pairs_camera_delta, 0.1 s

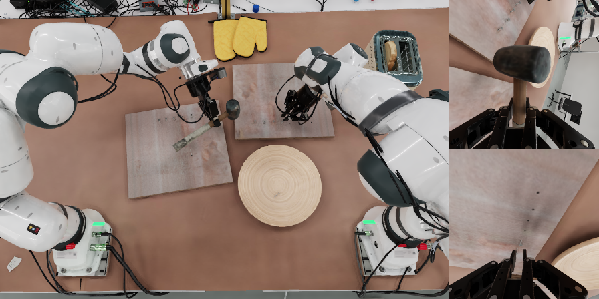R 233 -125 1075, -42 45 78, 31 89 -34, 18. L -32 -93 1001, 40 87 30, 35 16 -92, 26. Camera 1034, -3 -35 -93

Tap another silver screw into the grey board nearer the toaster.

R: position x=+3 y=+10 z=-43 rotation rx=+1.5 ry=-6.4 rz=-5.7 grip=+1 | L: position x=+47 y=+1 z=+2 rotation rx=-0.6 ry=-0.7 rz=-0.8 grip=-25
